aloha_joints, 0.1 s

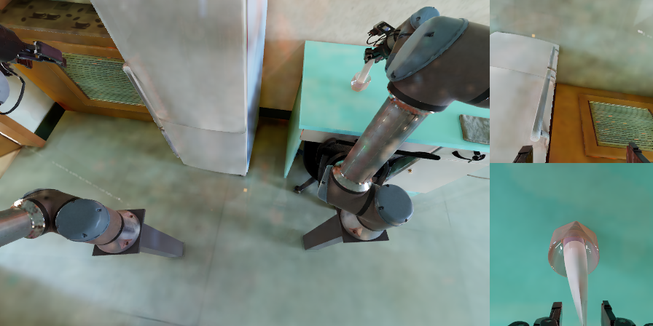R joints 60 -74 109 -152 -78 -22, 655 -604 169, 49 -4 -87, 6 100 -1, 40. L joints 71 -126 111 -103 -81 -14, 381 504 431, 49 0 -87, 3 100 1, 87. Camera -159 -13 866, 44 -1 -90, -5 -100 -1
[1.237, -2.196, 1.937, -1.798, -1.413, -0.250, 0.99, 1.056, -1.288, 1.903, -2.651, -1.360, -0.392, 0.46]

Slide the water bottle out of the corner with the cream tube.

[1.237, -2.196, 1.937, -1.798, -1.413, -0.250, 1.00, 1.059, -1.273, 1.901, -2.665, -1.361, -0.389, 0.00]
